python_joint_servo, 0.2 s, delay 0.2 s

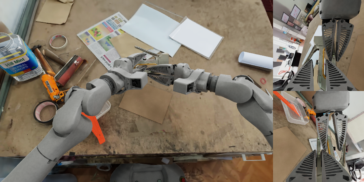R joints -36 -36 -26 -99 -19 11 43, 587 30 110, 46 78 -43, 67 1 75, 15. L joints 34 51 31 -121 17 21 -35, 618 57 143, 68 -54 -50, -63 -8 -77, 40. Camera 218 128 762, 40 -5 -92, -6 -100 3
right.servo_j([-0.621, -0.622, -0.451, -1.722, -0.330, 0.188, 0.751])
right.gripper.move(0.015)
left.servo_j([0.599, 0.888, 0.549, -2.108, 0.292, 0.370, -0.611])
left.gripper.move(0.040)

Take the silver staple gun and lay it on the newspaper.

right.servo_j([-0.642, -0.621, -0.438, -1.744, -0.316, 0.147, 0.750])
right.gripper.move(0.000)
left.servo_j([0.730, 0.975, 0.416, -2.233, 0.219, 0.423, -0.588])
left.gripper.move(0.042)
